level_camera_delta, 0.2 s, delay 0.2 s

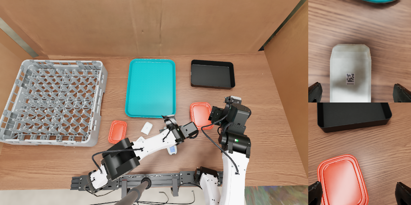R 300 711 243, 20 70 69, 97 -2 -26, 69. L 80 902 181, -5 95 30, 98 -2 20, 72. Camera 945, -1 93 37, 100 1 0

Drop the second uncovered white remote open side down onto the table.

R500500500500500500501 L492518505498500505501
